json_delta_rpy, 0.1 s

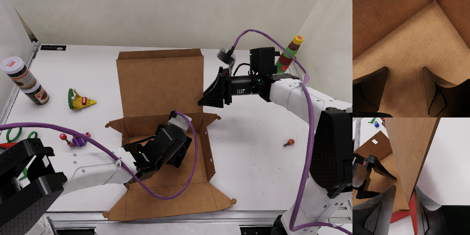R 393 -104 150, 11 96 -25, 86 -22 -47, 30. L 280 -15 21, 64 -37 -68, -50 -86 0, 57. Camera -1 5 702, 51 -4 -86, -2 -100 4

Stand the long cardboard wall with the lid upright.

{"right": {"position": {"x": -2.5, "y": -0.2, "z": 0.3}, "rotation": {"roll": -0.3, "pitch": -0.9, "yaw": 0.2}, "grip": 0.33}, "left": {"position": {"x": 0.3, "y": 0.0, "z": 0.0}, "rotation": {"roll": 0.0, "pitch": -0.2, "yaw": 0.0}}}
